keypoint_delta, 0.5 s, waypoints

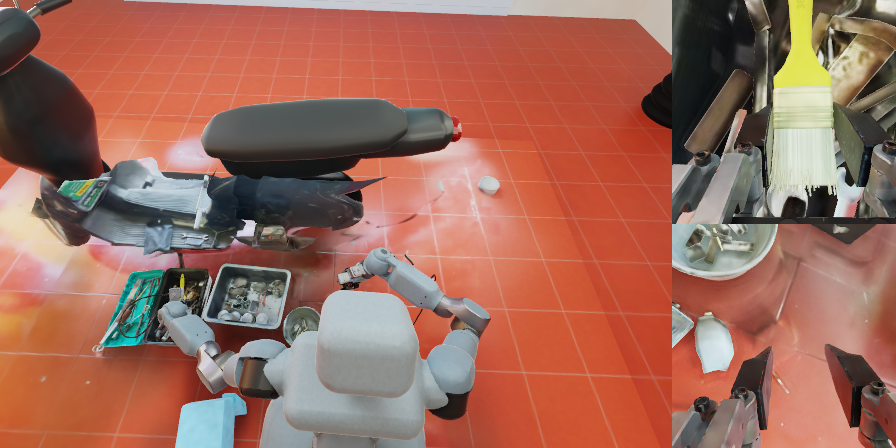R 26 1262 493, -48 88 3, -34 -22 91, 36. L -734 1410 466, -37 82 43, 93 28 25, 36. Camera 1512, 0 84 54, 100 -1 0

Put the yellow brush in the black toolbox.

L494514508467488494533509510
